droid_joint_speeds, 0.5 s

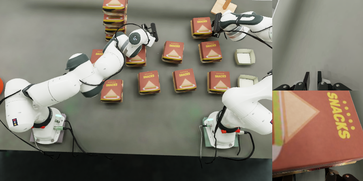R joints -45 50 39 -112 12 168 -119, 685 -531 26, 36 43 -83, 93 -9 35, 44. L joints -72 77 38 -68 -34 171 38, 645 -84 32, 63 -27 -73, -77 -29 -57, 18. Camera -222 -20 1242, 33 1 -94, 3 -100 0

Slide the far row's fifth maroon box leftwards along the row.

[0.03, 0.00, 0.02, -0.03, 0.01, 0.04, 0.02, 0.51, 0.00, 0.00, 0.00, 0.01, 0.00, 0.00, -0.01, 0.80]
